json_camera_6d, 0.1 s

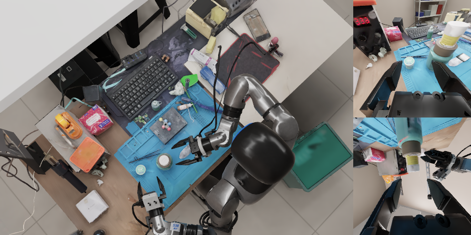R 0 130 1033, -89 35 29, 26 91 -31, 53. L -100 233 1084, -27 -81 51, 96 -27 7, 62. Camera 1201, 0 -21 -98
{"right": {"position": [0.000, 0.130, 1.033], "rotation": [0.372, 0.200, 0.907, 0.262, 0.914, -0.309], "gripper": 0.053}, "left": {"position": [-0.100, 0.233, 1.084], "rotation": [-0.086, -0.512, -0.855, 0.960, -0.273, 0.067], "gripper": 0.062}}

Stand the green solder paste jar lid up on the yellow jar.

{"right": {"position": [0.007, 0.127, 1.037], "rotation": [0.400, 0.248, 0.882, 0.258, 0.893, -0.368], "gripper": 0.053}, "left": {"position": [-0.108, 0.236, 1.100], "rotation": [-0.103, -0.514, -0.851, 0.949, -0.307, 0.070], "gripper": 0.059}}
